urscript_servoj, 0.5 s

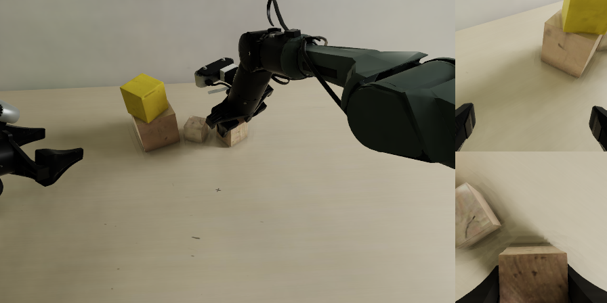R joints 27 150 -123 6 52 -17, 504 -25 33, 25 22 -94, 65 -76 -1, 49. L joints 22 115 -38 64 -50 -19, 400 296 90, 75 -45 -49, -52 -86 0, 99. Camera 12 -21 482, 68 1 -73, -1 -100 -2
servoj([0.4642, 2.6114, -2.1481, 0.1122, 0.9034, -0.2886]) # right
rq_move(129) # right
servoj([0.3825, 2.0093, -0.6621, 1.1152, -0.8793, -0.3333]) # left
rq_move(2) # left

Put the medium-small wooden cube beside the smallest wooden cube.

servoj([0.4592, 2.6120, -2.1502, 0.1072, 0.9076, -0.2862]) # right
rq_move(218) # right
rq_move(0) # left
